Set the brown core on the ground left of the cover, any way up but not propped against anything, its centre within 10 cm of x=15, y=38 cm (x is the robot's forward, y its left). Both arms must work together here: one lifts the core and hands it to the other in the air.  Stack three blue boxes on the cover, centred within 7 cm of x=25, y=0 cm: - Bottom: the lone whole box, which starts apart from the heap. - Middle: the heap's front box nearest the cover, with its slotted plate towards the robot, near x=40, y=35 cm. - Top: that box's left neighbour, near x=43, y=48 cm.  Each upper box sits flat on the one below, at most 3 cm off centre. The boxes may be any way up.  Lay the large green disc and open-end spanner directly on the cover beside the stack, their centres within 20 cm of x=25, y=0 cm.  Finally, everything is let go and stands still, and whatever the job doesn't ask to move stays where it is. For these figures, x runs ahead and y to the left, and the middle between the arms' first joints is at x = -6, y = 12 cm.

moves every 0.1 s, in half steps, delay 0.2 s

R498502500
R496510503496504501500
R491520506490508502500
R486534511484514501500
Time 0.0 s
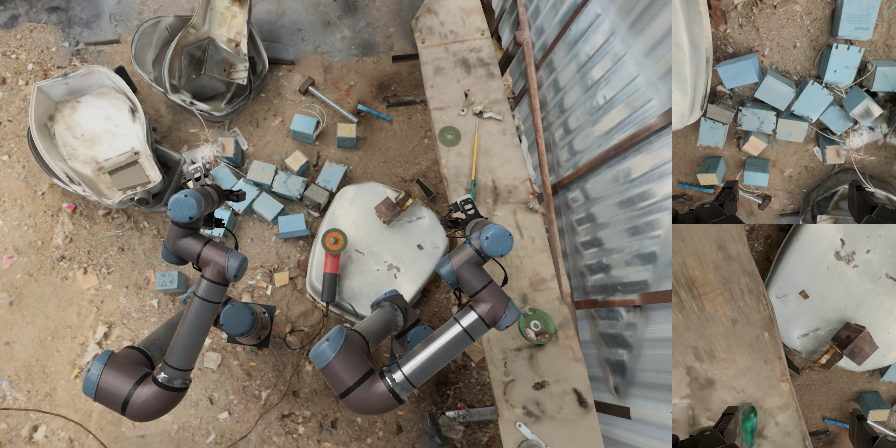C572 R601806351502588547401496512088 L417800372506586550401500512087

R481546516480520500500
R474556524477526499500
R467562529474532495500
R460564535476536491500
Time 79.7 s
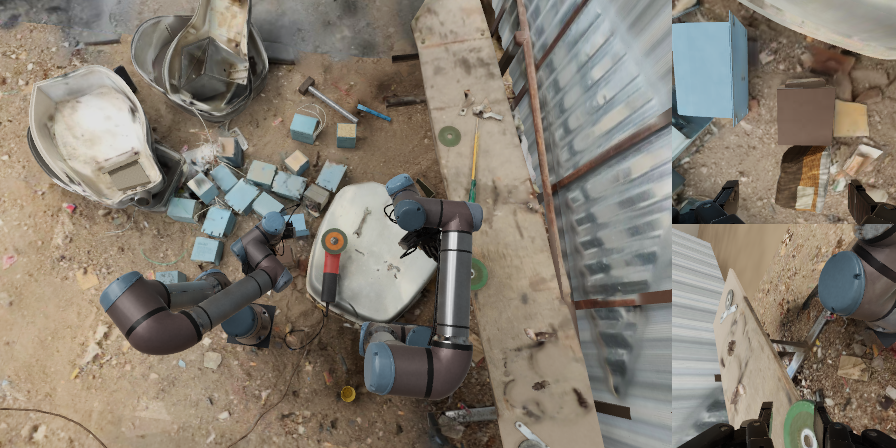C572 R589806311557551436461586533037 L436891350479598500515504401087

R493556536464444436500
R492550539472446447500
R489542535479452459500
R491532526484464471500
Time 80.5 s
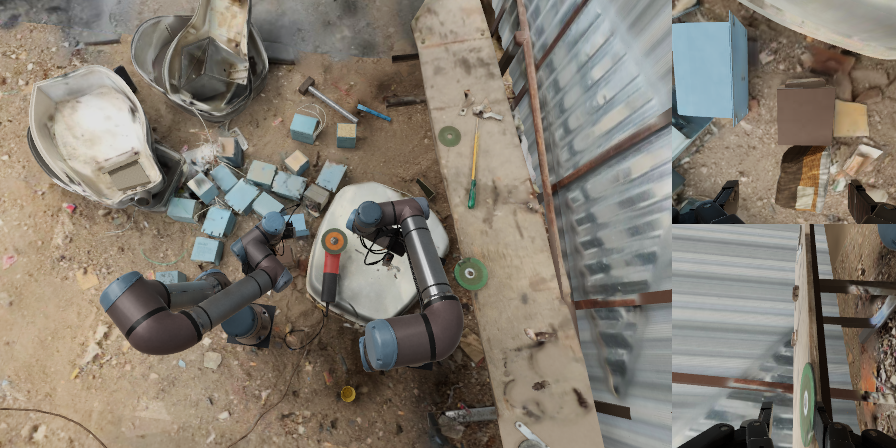C572 R588818318590501456499600501037 L436891350479598500515504401087

hold
hold
hold
hold
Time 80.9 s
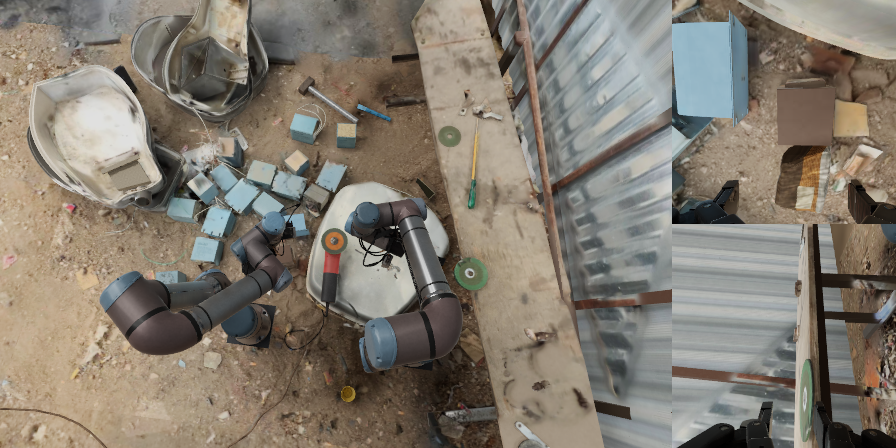C572 R588819318591500458500600500037 L436891350479598500515504401087

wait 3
R532512489
R590536463
R616550447
R602544450
R572532462
R540518477
R520508488
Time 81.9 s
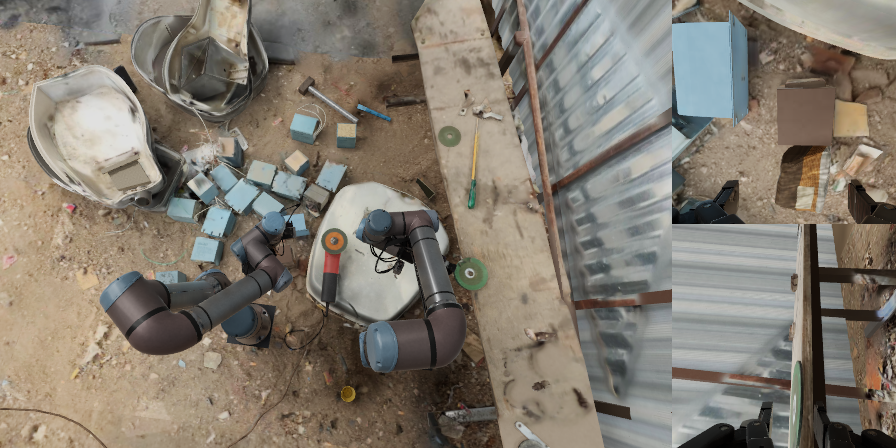C572 R600824313591500458500600499037 L436891350479598500515504401087

R509504494
R504500497
hold
hold
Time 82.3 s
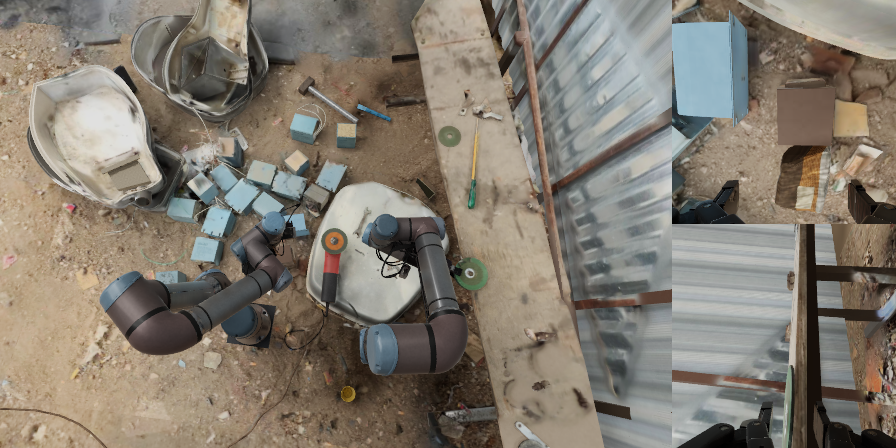C572 R603825311591500458500600500037 L436891350479598500515504401087

R496498503
R496498503
R496498503500500500464
R496498503500500500464
R498500502500500500464
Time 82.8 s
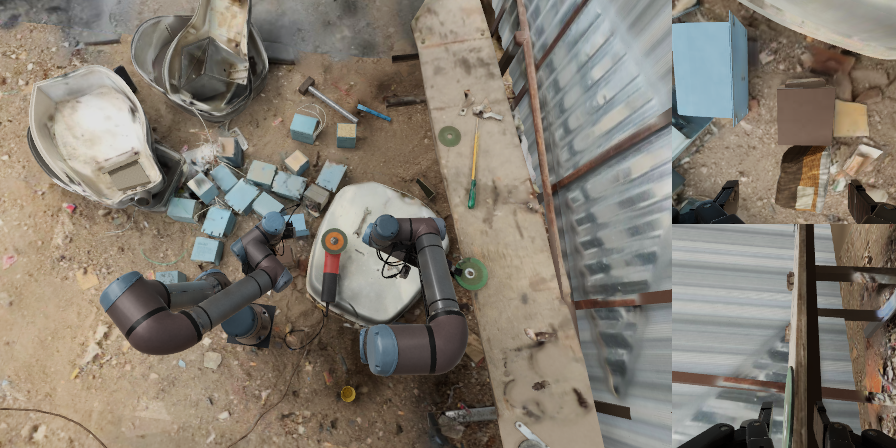C572 R603825311591500458500600500037 L436891350479598500515504401087

hold
R500502500500500500480
hold
hold
